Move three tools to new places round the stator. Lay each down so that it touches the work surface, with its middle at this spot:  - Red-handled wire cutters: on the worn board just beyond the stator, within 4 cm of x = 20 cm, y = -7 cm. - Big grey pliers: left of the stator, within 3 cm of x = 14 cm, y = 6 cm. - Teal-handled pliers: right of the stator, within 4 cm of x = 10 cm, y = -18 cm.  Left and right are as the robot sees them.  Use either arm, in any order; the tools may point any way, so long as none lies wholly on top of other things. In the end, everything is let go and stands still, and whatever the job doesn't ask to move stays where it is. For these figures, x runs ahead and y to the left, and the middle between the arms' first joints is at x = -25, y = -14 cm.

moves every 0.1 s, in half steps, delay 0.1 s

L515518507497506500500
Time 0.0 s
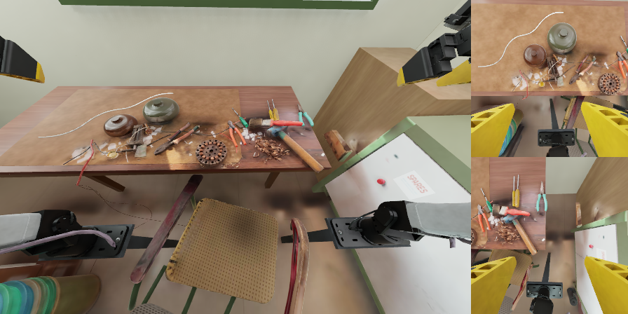C557 R608539329496589545600502506094 L387538320498588547600499506094

L533536513496512502500
L548552520495518503500
L552554521495520503500
L549548519496518505500
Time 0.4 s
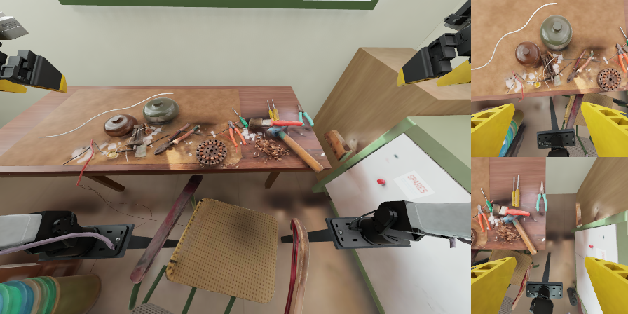C557 R608539329496589545600502506094 L393545323502590543600498498094

L548550520498518503500
L549554521496518505500
L551558523495518503500
L553560524493520505500
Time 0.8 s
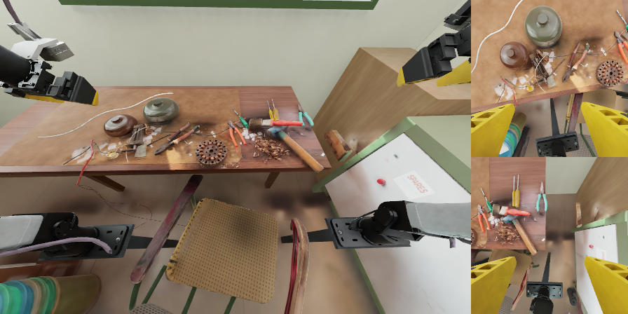C557 R608539329496589545600502506094 L402554326506591540599499486094

L553562524493520505500
L553562524493520505500
L553562524493520505495
L554562525492520504495
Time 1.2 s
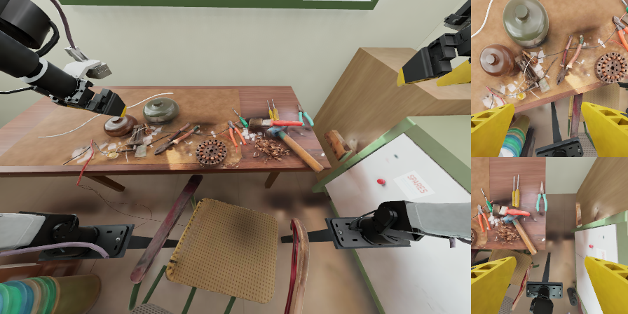C557 R608539329496589545600502506094 L411565330509593536597500475093

L554562522492520504500
L553564524495522503500
L553566524495522503500
L553566524493524505500
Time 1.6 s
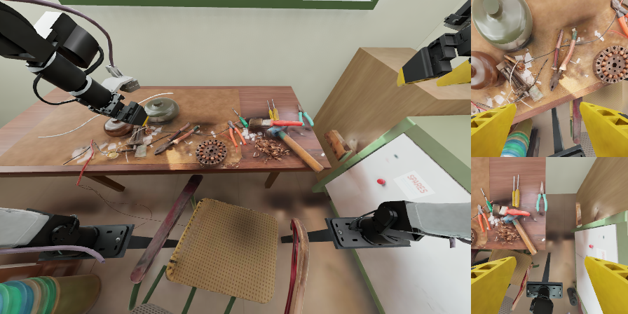C557 R608539329496589545600502506094 L420576334512595530594500465090

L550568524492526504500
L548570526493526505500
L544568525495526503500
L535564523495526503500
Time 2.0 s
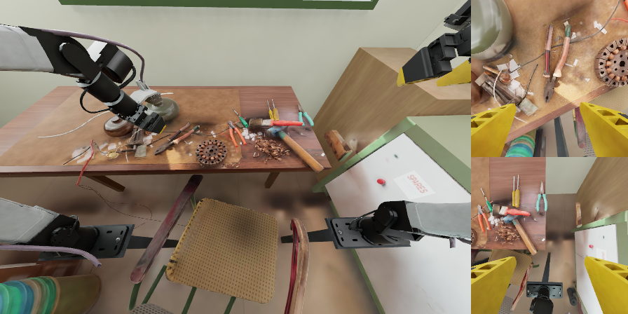C557 R608539329496589545600502506094 L427587338512596525589500455090

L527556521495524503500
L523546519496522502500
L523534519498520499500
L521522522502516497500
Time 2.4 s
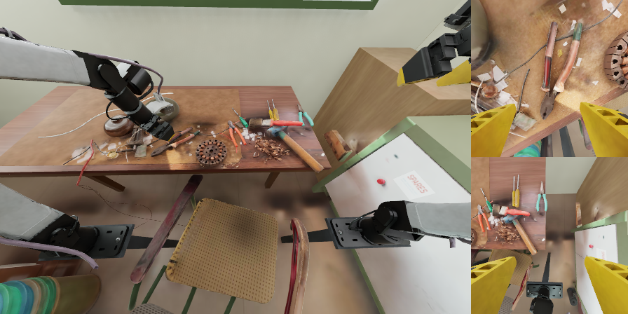C557 R608539329496589545600502506094 L430598340511598518585500447090

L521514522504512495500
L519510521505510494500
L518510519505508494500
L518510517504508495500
